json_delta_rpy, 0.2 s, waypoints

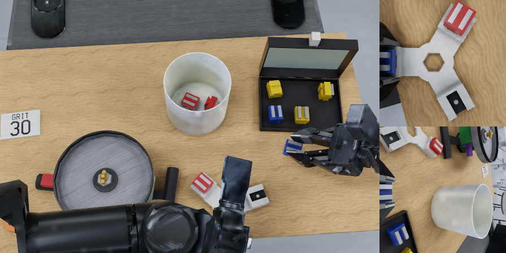R 404 -244 83, 32 76 -57, 92 -39 -1, 28. L 251 -84 32, 16 -5 -99, -27 -96 1, 40. Camera 121 -14 895, 39 -3 -92, -7 -100 0

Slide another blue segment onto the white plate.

{"right": {"position": {"x": -14.5, "y": 2.3, "z": -0.9}, "rotation": {"roll": -0.6, "pitch": 0.0, "yaw": 9.5}, "grip": 0.00}, "left": {"position": {"x": 0.0, "y": -0.1, "z": 0.0}, "rotation": {"roll": 0.0, "pitch": 0.0, "yaw": 0.1}, "grip": 0.00}}
